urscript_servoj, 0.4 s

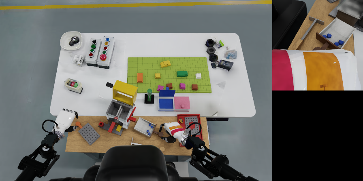R joints 3 -42 41 114 -104 2 -18, 282 -138 51, -16 79 -59, 97 25 7, 25, tips -71 112 181, -80 167 200, -69 120 145, -87 120 134, -108 124 127. L joints 13 52 -66 -101 127 6 7, 343 322 47, 8 -41 -91, 100 -1 9, 40, tips -1 137 172, 4 200 183, 17 144 132, 32 153 122, 53 161 116. Camera 19 -29 1207, 41 2 -91, 2 -100 -2
servoj([0.0502, -0.7335, 0.7205, 1.9847, -1.8141, 0.0292, -0.3227]) # right
rq_move(187) # right
set_thumb([-0.071, 0.112, 0.181]) # right
set_index([-0.080, 0.167, 0.200]) # right
set_middle([-0.069, 0.120, 0.145]) # right
set_ring([-0.087, 0.120, 0.134]) # right
set_little([-0.108, 0.124, 0.127]) # right
servoj([0.2310, 0.9131, -1.1533, -1.7646, 2.2141, 0.1050, 0.1135]) # left
rq_move(145) # left
set_thumb([-0.001, 0.137, 0.172]) # left
set_index([0.004, 0.200, 0.183]) # left
set_middle([0.017, 0.144, 0.132]) # left
set_ring([0.032, 0.153, 0.122]) # left
set_little([0.053, 0.161, 0.116]) # left

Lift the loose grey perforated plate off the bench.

servoj([0.0164, -0.9386, 0.8275, 1.9210, -1.6847, 0.0145, -0.0937]) # right
rq_move(224) # right
rq_move(133) # left
set_index([0.004, 0.199, 0.183]) # left
